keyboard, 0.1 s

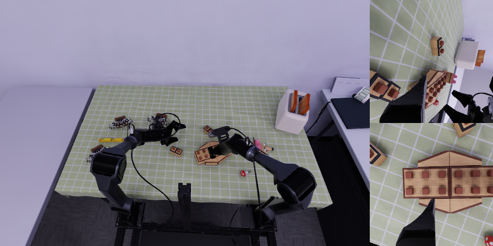R 153 907 462, -11 94 33, 95 0 30, 91. L -51 877 550, 78 50 39, 44 -87 23, 91. Camera 1016, -2 82 57, 100 2 0

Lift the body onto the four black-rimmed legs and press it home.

-
